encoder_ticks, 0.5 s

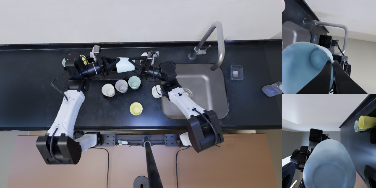R joints 21 94 53 43 -50 91, 376 34 267, 32 95 -1, -3 0 -100, 93. L joints 0 82 61 4 63 -75, 386 99 299, 44 -89 -15, 12 -11 99, 5. Camera 89 -20 875, 23 1 -97, 0 -100 -2
2287,3117,2645,2532,1475,3079,93,2051,2986,2739,2093,2760,1191,5

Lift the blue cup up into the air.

2296,3119,2649,2526,1492,3071,94,2051,2987,2739,2093,2760,1191,0
